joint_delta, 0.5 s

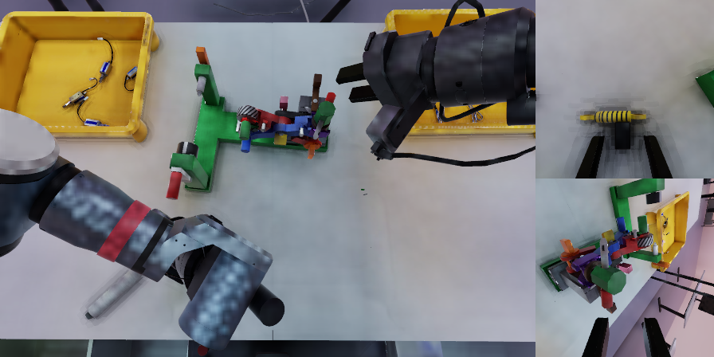R joints -77 -81 76 -109 63 -21 -47, 398 -114 231, 27 69 -67, 23 62 74, 29. L joints -73 28 -108 -107 35 99 -86, 193 162 16, 29 45 -84, 84 -54 0, 31. Camera 143 3 602, 29 0 -96, 1 -100 0

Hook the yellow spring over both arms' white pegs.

R500500500500500500500501 L502502501503500499501469
